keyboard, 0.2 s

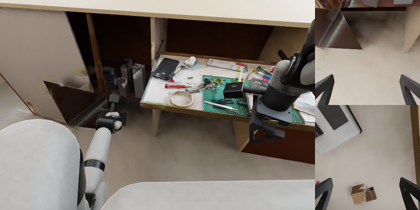R 265 334 252, -1 100 0, 47 0 88, 89. L -222 614 531, -14 65 75, 98 21 0, 89. Base. Camera 419, 1 71 70, 100 -1 0

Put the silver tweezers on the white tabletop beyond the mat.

B 10 1 0.3
